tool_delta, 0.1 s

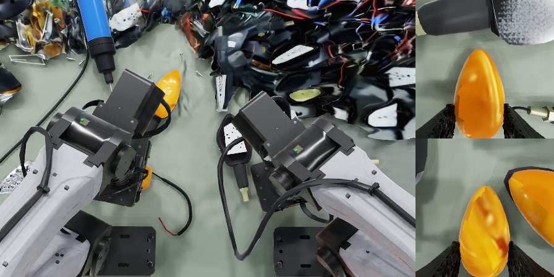R 106 862 102, 0 100 -1, 96 0 27, 40. L -123 854 123, 3 100 1, 20 -2 98, 40. Camera 882, -1 98 20, 100 1 0

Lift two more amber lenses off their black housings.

R500500500500500500495 L503495508502502498495
